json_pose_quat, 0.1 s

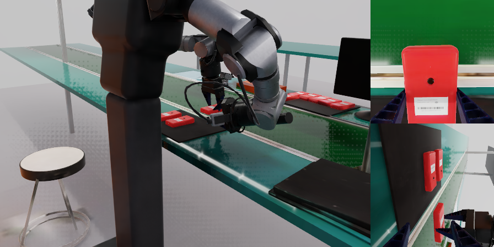R 220 -143 101, 3 94 -34, 0 34 94, 50. L 392 50 63, 23 0 -97, -3 -100 -1, 61. Camera -602 -1015 474, 58 75 -32, 79 -61 0
{"right": {"position": [0.220, -0.143, 0.101], "rotation": [0.013, 0.011, 0.820, 0.573], "gripper": 0.050}, "left": {"position": [0.392, 0.050, 0.063], "rotation": [0.002, -0.993, 0.014, -0.115], "gripper": 0.061}}

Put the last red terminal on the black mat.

{"right": {"rotation": [0.012, 0.010, 0.820, 0.572]}, "left": {"position": [0.357, 0.038, 0.065], "rotation": [-0.003, -0.993, 0.014, -0.113], "gripper": 0.020}}
